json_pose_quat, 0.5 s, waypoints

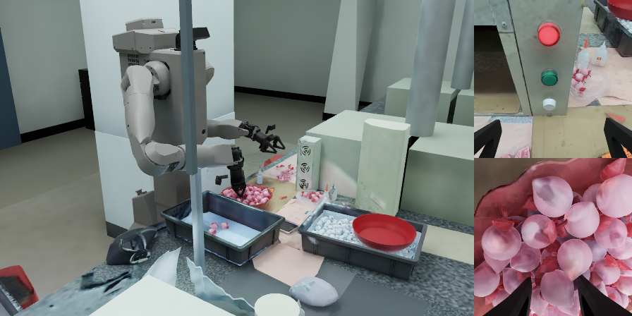R 364 33 81, 3 22 -97, -59 79 17, 41. L 375 391 197, 93 -2 -36, -2 -100 1, 89. Camera 1346 -1466 909, -52 78 -34, 83 55 0
{"right": {"position": [0.364, 0.033, 0.081], "rotation": [0.048, -0.307, 0.945, 0.103], "gripper": 0.041}, "left": {"position": [0.375, 0.391, 0.197], "rotation": [0.011, 0.823, -0.004, 0.567], "gripper": 0.089}}

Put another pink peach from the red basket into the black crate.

{"right": {"position": [0.364, 0.035, 0.080], "rotation": [0.048, -0.304, 0.946, 0.104], "gripper": 0.024}}
